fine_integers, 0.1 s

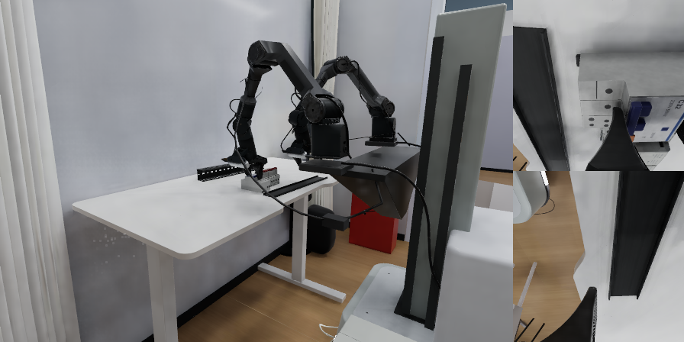R 217 -71 81, -5 -41 -91, 99 -11 0, 89. L 348 143 56, 0 -34 -94, 100 -2 0, 47. Camera -316 1052 314, 57 -79 -21, -81 -58 0
21651,-7060,8080,20991,18906,-4579,8890,34799,14271,5613,20540,20156,-3529,4709

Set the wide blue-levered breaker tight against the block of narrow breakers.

21599,-7092,8211,20928,18937,-4526,8976,34569,13955,5412,20569,20165,-3731,300
